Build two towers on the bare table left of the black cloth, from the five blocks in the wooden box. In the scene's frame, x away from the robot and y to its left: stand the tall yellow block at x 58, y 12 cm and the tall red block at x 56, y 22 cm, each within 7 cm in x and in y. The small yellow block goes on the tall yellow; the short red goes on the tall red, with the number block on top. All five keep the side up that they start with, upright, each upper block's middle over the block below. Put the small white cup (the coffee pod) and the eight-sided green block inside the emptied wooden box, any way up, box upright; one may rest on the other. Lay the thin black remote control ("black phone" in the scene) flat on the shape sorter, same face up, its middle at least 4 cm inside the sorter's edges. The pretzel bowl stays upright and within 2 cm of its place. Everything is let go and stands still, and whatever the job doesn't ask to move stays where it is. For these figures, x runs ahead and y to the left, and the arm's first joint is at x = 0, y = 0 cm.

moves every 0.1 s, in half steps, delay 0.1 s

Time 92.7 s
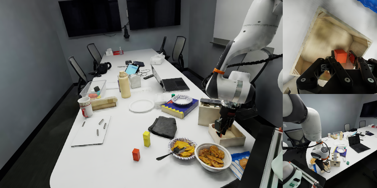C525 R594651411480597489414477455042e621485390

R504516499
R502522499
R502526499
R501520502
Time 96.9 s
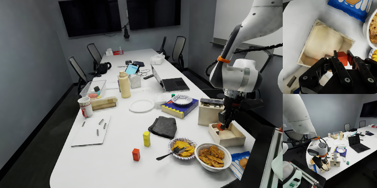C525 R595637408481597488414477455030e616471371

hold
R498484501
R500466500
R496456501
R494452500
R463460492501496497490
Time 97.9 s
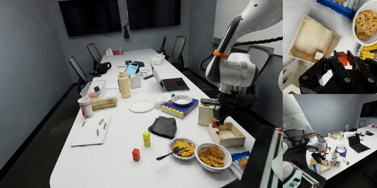C525 R584629406481597486415476452030e610467361

R312496475503468501490
R310502480503466501490
R306508481503464501490
R304514482501462504490
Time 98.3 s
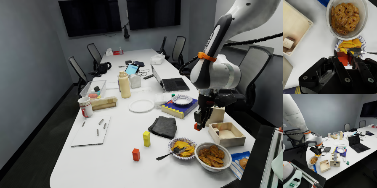C525 R558626400484598485424478438030e603467360

R302518482499462504490
R305522484497462503490
R305526484494462502490
R305528484494462502490
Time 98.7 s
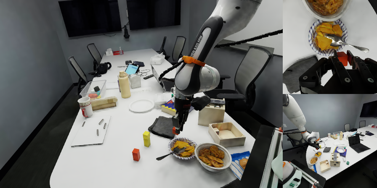C525 R530625395487598484439479424030e595471364

R303532484496464499490
R307542485496468499490
R310552486497472499490
R335570492497480499490
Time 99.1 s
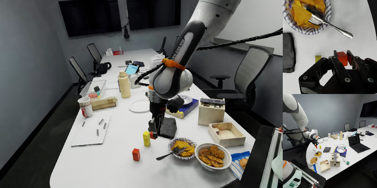C525 R503624390489598481454478414030e584478369

R361588497497486497490
R408600506497492497490
R447606513499494496490
R474588516
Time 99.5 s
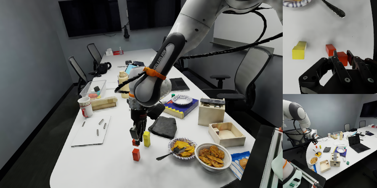C525 R484630387490597479460476411030e573487374

R486566516
R488546515
R490534512
R493532509
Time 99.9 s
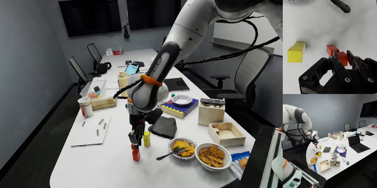C525 R482636388491597478460476411030e569493376

R495532508
R496534506
R496534508
R496534508
R496534508
R496534508
R496534508
R496530506
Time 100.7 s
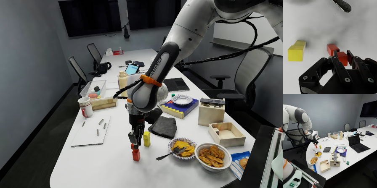C525 R482636388491597478461476411030e569493376

R493524505
R492514503
R495506504
R495500504
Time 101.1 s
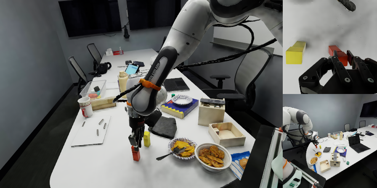C525 R482640389493597478462477411030e567495377

R497500503
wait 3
R498508501
R498514501
R498514501
R498510501
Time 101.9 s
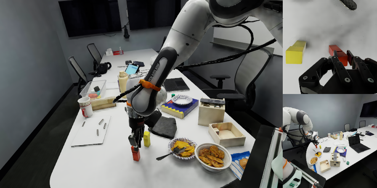C525 R482640389492597479461477411030e566496377

R498506501
R498502501
hold
hold
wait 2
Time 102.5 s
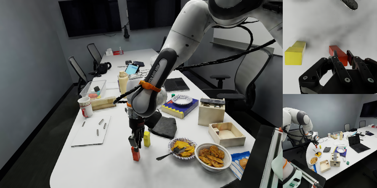C525 R482641389492597479461477411030e566496377

hold
hold
hold
R500502500500500500515
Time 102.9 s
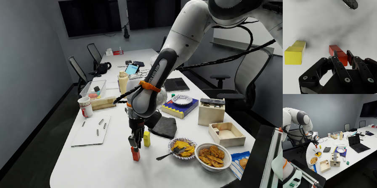C525 R481641389492597479461477411030e566496377

R500502500500500500515
R500502500500500500515
R500502500500500500508
hold
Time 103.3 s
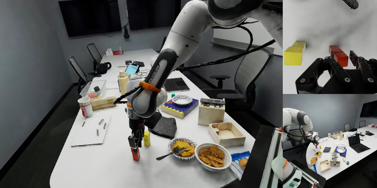C525 R481642389492597479461477411045e566497377

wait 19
R509492497
R515486495499500496500
R515470495
R516456492
R523428500501500497500
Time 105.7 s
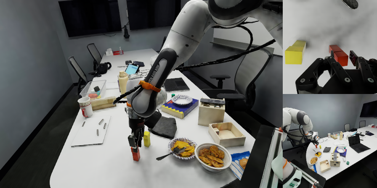C525 R481640389492597479461478411045e567496377

R533404503
R563404526504512505500
R591410546504522511500
R641440553502534510500
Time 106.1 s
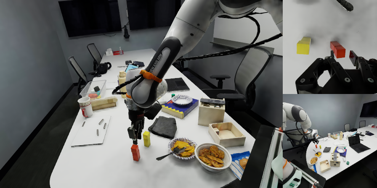C525 R483629393491598482459480411045e572489374

R674468552502538510500
R695488544501544508486
R703496539501548508486
R702496535503554508489
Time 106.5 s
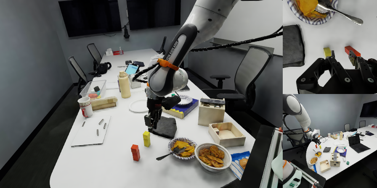C525 R506625403484598485442478422036e585479372

R701496538505556509500
R702494540506558506500
R702494540510558503500
R700494542513558500500
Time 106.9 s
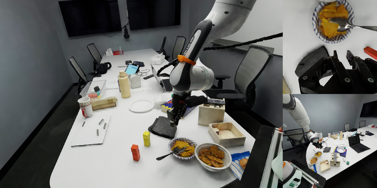C525 R534626410477597491421476443030e597473369

R699494543514556497500
R698494541514552493500
R697496544514550491500
R682518527505542496500
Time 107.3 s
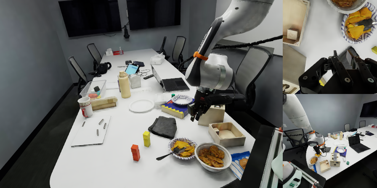C525 R563627418477597503407479469030e606470367

R667540509498536501500
R634558505496524506500
R603572509495516508500
R556574507496508512500
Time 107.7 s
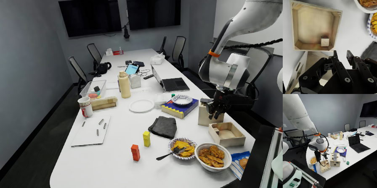C525 R588631421478597506403479487030e615471370

R520570510497504516500
R497550510498502513500
R488532509499502509500e552542545
R489516510
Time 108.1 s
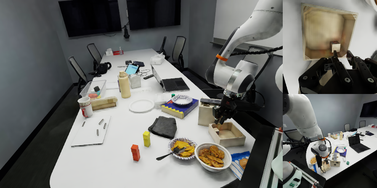C525 R594639421473596504404473490030e628478381

R493504509
R496500508
R498500505
R499500504
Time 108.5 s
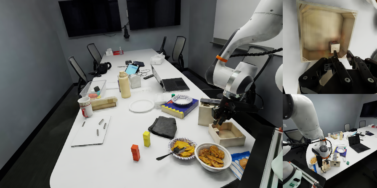C525 R593640421471596504404472491030e630480383

hold
hold
hold
hold
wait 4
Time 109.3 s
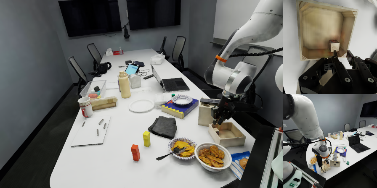C525 R592640422472596505404473490030e630480383

hold
hold
hold
hold
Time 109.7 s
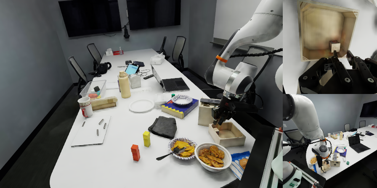C525 R593641422472596505404472490030e631481383

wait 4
R499510498
R499520498
R499542498
R499560498
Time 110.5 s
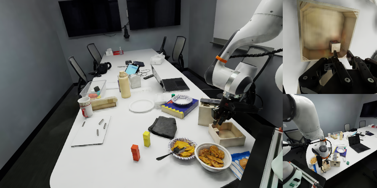C525 R593642422472596505404473490030e632482385

R497564499
R496564501
R495546504501498504509
R496530506501498504509
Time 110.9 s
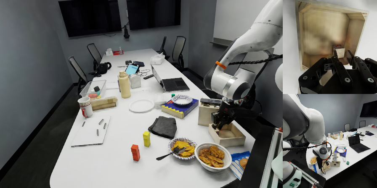C525 R593649421473596505404473491032e638490391

R498516505501498502506
R498508505
R498502505
hold
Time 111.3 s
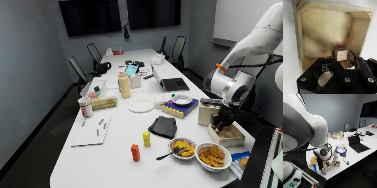C525 R593651421472596505404472491040e642495394

hold
hold
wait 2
R500510500
R501518497
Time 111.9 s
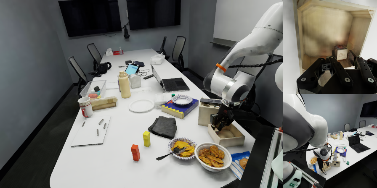C525 R592651422472596505404472490040e642495394

R501524497e518530515
R501528497
R502524499
R504518499
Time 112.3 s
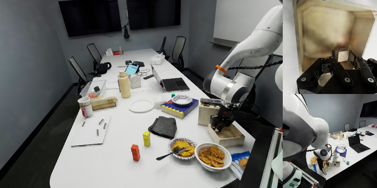C525 R592653422472596505405473489040e643497395

R504512501500502500460
R506506500500502500460
R506504500500502500464e504502499
R506502500500502500468e504500499
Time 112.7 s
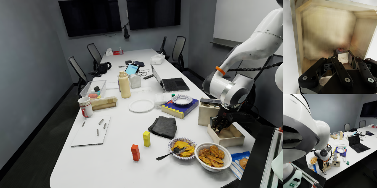C525 R592655421472596505404473489032e644500396

R506502500500502500468
R508504497498504501468
R508502497
R508502497
R508502497
R508502497
R507498491
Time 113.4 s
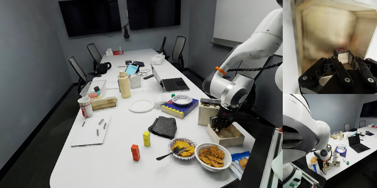C525 R592655422472596505405472488032e644500396

R509494484498500501490
R508482482
R509472478e486456473
R508440476
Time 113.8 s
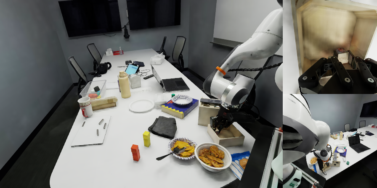C525 R592655422472596505405472489032e644499396

R508410476
R511394479
R511384483e393352381
R512412481e405384403
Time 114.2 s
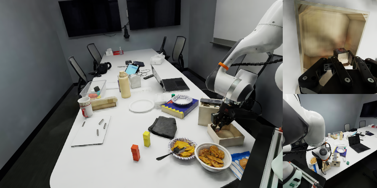C525 R592647420470595505405470489032e640490390

R509438484
R502462489
R498478488
R495486487
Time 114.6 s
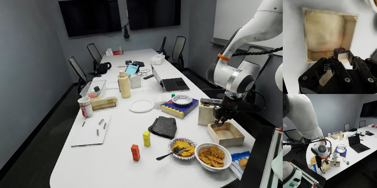C525 R594639420472596505404472490032e632479381

R496488489
R496488489
R495488491
R495488491
R495488491
R495488491
R495488491
R495488491
R495488491
R495488493
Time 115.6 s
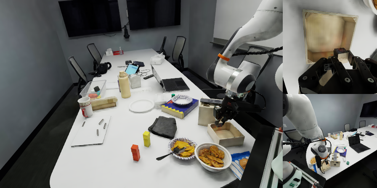C525 R594639419471596505405472490032e631479380

R497490497
R499492498
R499496498
hold
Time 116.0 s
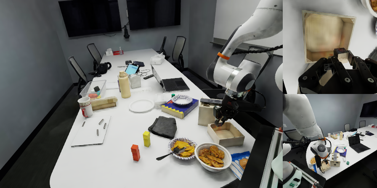C525 R593637418471596505405472489032e630477379

hold
hold
hold
R500484500e468480476
R500466500e447462449
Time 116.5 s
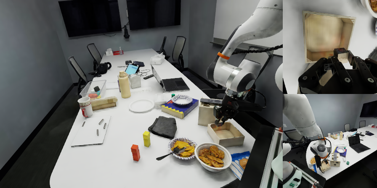C525 R593637418471596504405472489031e628476378

R492442501499498498490
R485422499
R443422484501488496490
R406430470502480493490
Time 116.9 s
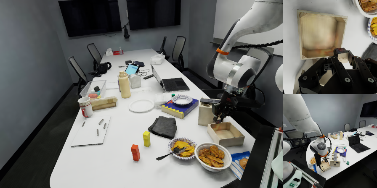C525 R589631418469595503406469487031e620471370

R370452458502468493490
R348470451502460493490
R337488451500452494490
R334498454499448496490
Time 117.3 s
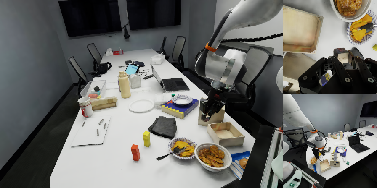C525 R569623412470596499409471470031e609466359

R331502461499444498490
R322506467499442503490
R316510469497442503490
R314514469495440504490
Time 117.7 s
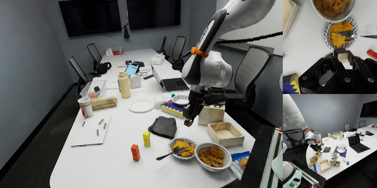C525 R545621404475596492422475442031e603467360

R313516472495442504490
R313520472495442504490
R314524474494446502490
R313528476494450502490
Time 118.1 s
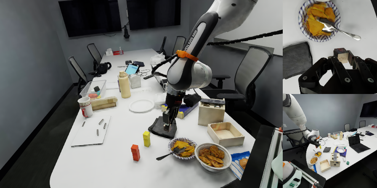C525 R518620397478596484446474420031e596472366

R318538479494458500490
R321548482496462499490
R347564489495474498490
R373578495495482498490
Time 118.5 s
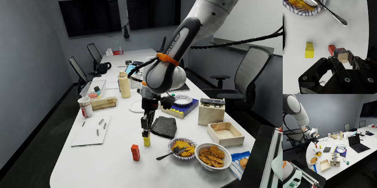C525 R492619390482596478467473409031e584479372

R418592509497492497490
R454598519
R481584524
R490564525
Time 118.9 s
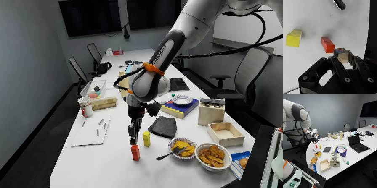C525 R480626387484595475474471408031e575488377

R492544524
R493534522
R494532519
R498532518
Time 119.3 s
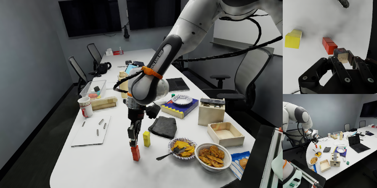C525 R479629388484595474473471408031e574491379

R497534516
R500534517
R500534517
R500534517
R500534517
R500534517
R497530514
R493522511
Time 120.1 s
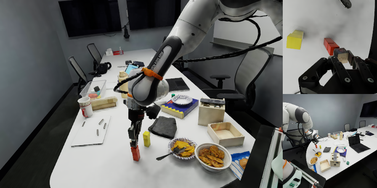C525 R479631389485596475473472408031e573492379

R491512505
R492504503
R494500502
hold
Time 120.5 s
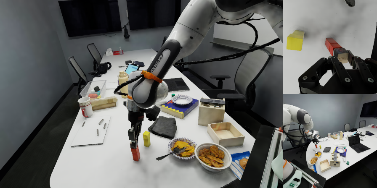C525 R479633390485596475472472408031e572494380

hold
hold
hold
hold
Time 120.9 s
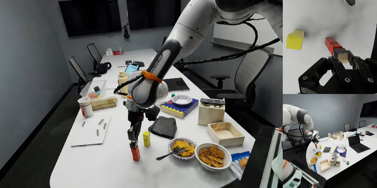C525 R478633390484596476472472408031e572494380

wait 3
R502508499
R502514499
R502514499
R500510500
R500504500500500500523
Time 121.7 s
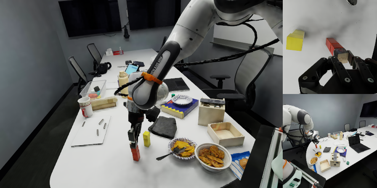C525 R478634390484596476472472408031e572494381

R500504500500500500523
R500504500500500500523
R500504500500500500515
R500502500500500500505
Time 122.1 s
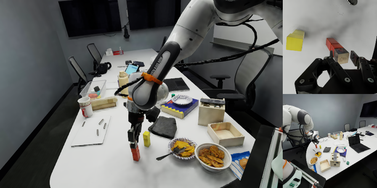C525 R478635390484596476472472408052e571494381

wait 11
R507494495499500498500
R512488493499498496500
R514474493
R514458493
R534424494500500494500
R553396494499502492500
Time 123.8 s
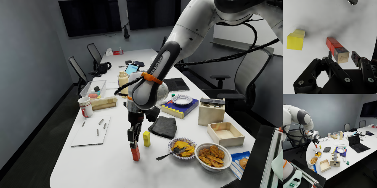C525 R478633390484596477472473408054e572493380

R586390526502514493500
R614396556503524497500
R650426580503536497500
R672452587502542495500
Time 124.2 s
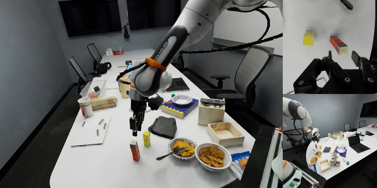C525 R485620398483597481465476410054e579484375

R680474586502548495500
R675484583504552494500
R671488585504558494500
R667488584504564494500
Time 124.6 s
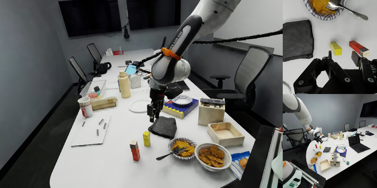C525 R509617414482597487443479421054e591476372

R662486584504570494500
R660486582504572492500
R655486582502574493500
R653486583502576493500
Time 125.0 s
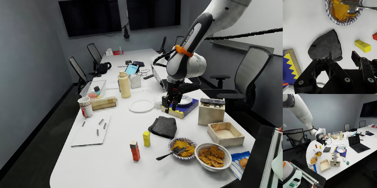C525 R532617430483598495418483445054e597473370

R649500582495578491500
R645516582490578489500
R645516583488578490500
R643514590490576489500
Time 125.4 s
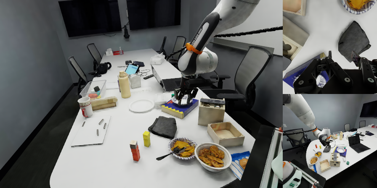C525 R554617445486599501403487482054e601472371

R644510597490576489500
R644508599488574490500
R642508599488572491500
R642510599488570491500
